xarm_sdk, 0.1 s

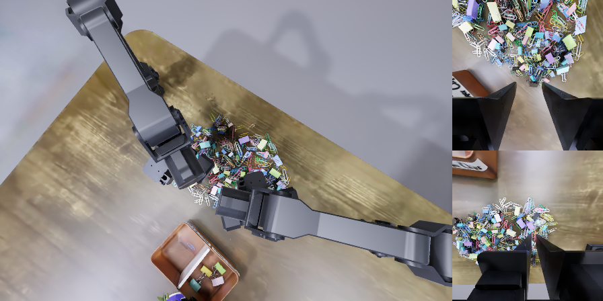R 127 -153 136, 7 2 -100, -5 -100 -2, 5. L 123 79 107, 0 -6 -100, -75 67 -4, 42. Camera 152 7 772, -17 -11 -98, -57 82 0
right.set_servo_cartesian([126.8, -152.6, 135.7, -178.7, -4.1, -2.8])
right.set_gripper_position(45)
left.set_servo_cartesian([123.2, 78.8, 107.2, -177.8, -2.5, -131.9])
left.set_gripper_position(417)

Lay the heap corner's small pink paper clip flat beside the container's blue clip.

right.set_servo_cartesian([190.6, -118.8, 137.7, -178.2, -5.7, -3.2])
right.set_gripper_position(8)
left.set_servo_cartesian([67.1, 63.5, 99.7, -179.4, -2.8, -118.8])
left.set_gripper_position(411)
